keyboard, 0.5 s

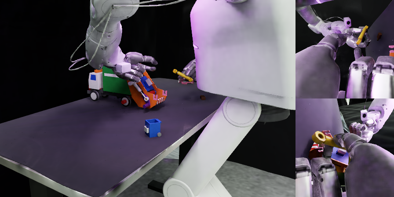R 155 207 1122, -45 20 -87, 41 -82 -40, 10, tips -35 -86 194, -33 -102 194, -18 -75 99, 1 -78 91, 19 -87 80. L 26 152 1037, 99 13 6, -13 67 73, 26, tips -43 78 196, -41 112 196, -17 75 101, 3 76 93, 21 82 84. Camera 338, 0 26 97, 100 0 0

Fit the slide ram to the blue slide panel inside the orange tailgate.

R> a18 r9 s22 k7 j2 x10 L> z2
